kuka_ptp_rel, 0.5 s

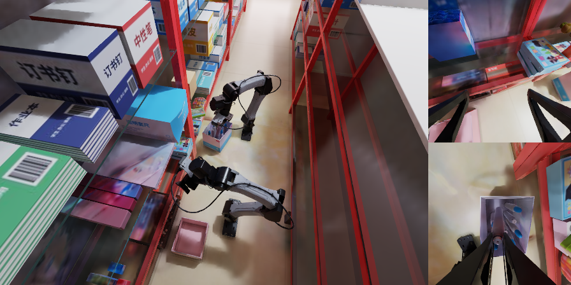R joints 45 73 75 -79 0 -30, 169 -151 207, 16 16 -97, 96 -26 12, 18. L joints -6 48 65 -53 7 6, 252 272 302, 78 -21 -59, -26 -96 0, 98. Camera 20 654 1130, 14 -58 -80, -97 -23 0

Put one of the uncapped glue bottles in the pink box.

R: PTP_REL {A1 0.21, A2 3.78, A3 18.40, A4 -12.37, A5 -2.21, A6 0.29}
R: GRIP(12.6)
L: PTP_REL {A1 -14.40, A2 -0.56, A3 0.93, A4 -3.26, A5 -5.81, A6 -4.93}
